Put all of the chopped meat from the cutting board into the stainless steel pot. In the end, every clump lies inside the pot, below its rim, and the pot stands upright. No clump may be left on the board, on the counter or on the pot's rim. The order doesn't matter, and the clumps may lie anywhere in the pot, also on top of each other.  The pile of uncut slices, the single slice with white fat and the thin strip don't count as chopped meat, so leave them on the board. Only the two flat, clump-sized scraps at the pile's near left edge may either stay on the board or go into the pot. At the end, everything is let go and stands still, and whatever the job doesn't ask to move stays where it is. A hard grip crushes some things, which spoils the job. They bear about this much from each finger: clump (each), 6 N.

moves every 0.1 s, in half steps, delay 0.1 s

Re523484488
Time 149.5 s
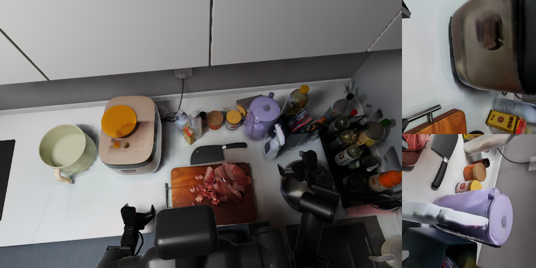C568 R594778336460557571587499550107e590767222 L433810292503557582600501496107e434749166

Re544468477
R504502496e554456472
R504504496e552454474
R506506494e552450476
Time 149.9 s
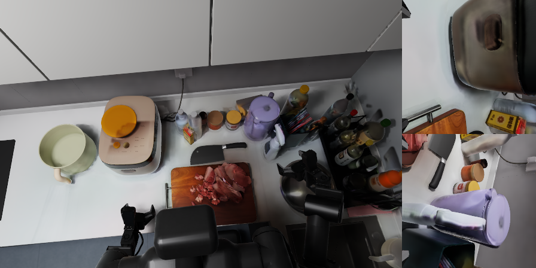C568 R593777337459556572587499550107e597761218 L433810292503557582600501496107e434749166

R506506496e550448480
R508504497e556438480
R506502498e560430483
R504504498e559424485
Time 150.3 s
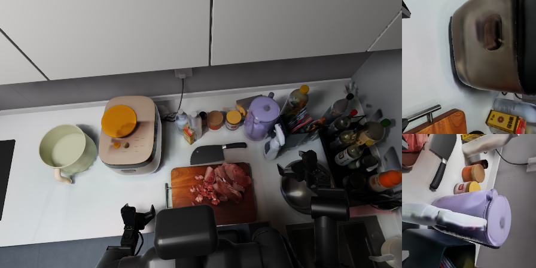C568 R593777336459557571586499550107e605752215 L433810292503557582600501496107e434749166

Re559420489
Re557416492
Re554414498
Re552412504
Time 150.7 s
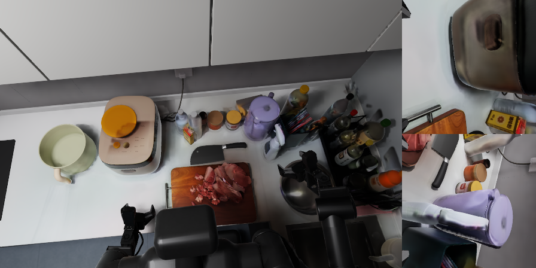C568 R594778336460557571586498551107e614741213 L433810292503557582600501496107e434749166

Re548410508
Re545408514
Re541408519
R498500504e538408525
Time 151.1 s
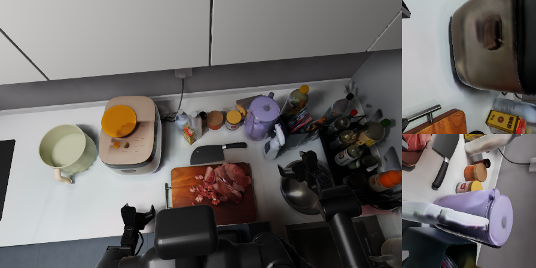C568 R594778336460558571586498551107e620728213 L433810292503557582600501496107e434749166

R498500504e534408531
R496502504e529408536
R494504504e525410542
R494502504
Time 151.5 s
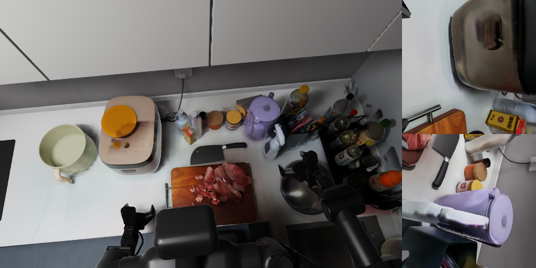C568 R594777336460558571586498550107e625715217 L433810292503557582600501496107e434749166

R494502504
R493496508
R495496508
R498498504
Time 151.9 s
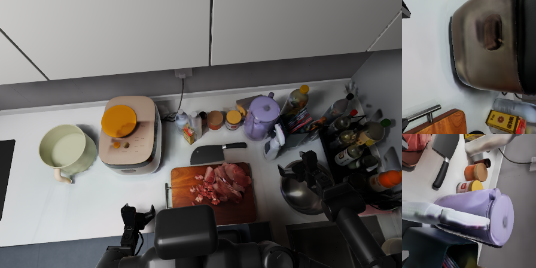C568 R594778336460558571587498550107e627710219 L433810292503557582600501496107e434749166

hold
hold
R470508498499494490500
R444514496499488482500
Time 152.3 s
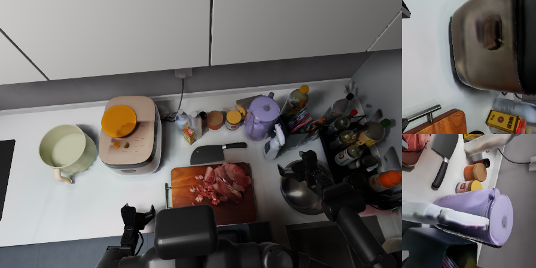C568 R593778336461558571586497550107e627708221 L433810292503557582600501496107e434749166

R422516492498482478500
R427518490496482476500
R424516492496478474500
R426516492496476472500
